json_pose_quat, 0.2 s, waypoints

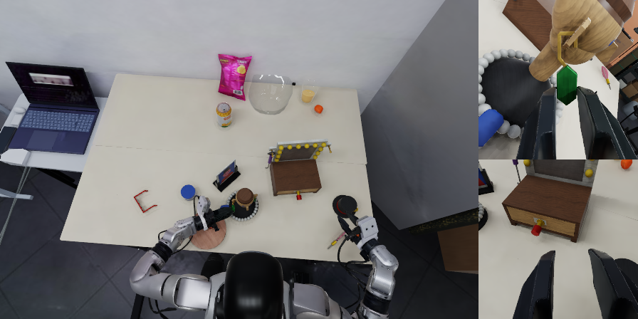R 243 -297 174, 80 43 -42, 48 -88 1, 27. L 255 78 81, 45 -89 -11, -65 -41 64, 15. Camera 56 42 1001, 40 2 -92, 7 -100 1
{"right": {"position": [0.243, -0.297, 0.174], "rotation": [0.130, -0.817, -0.209, -0.521], "gripper": 0.027}, "left": {"position": [0.255, 0.078, 0.081], "rotation": [0.521, 0.731, -0.150, 0.415], "gripper": 0.015}}

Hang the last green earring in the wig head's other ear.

{"right": {"position": [0.243, -0.298, 0.173], "rotation": [0.131, -0.818, -0.208, -0.520], "gripper": 0.028}, "left": {"position": [0.262, 0.080, 0.074], "rotation": [0.502, 0.671, -0.250, 0.485], "gripper": 0.000}}
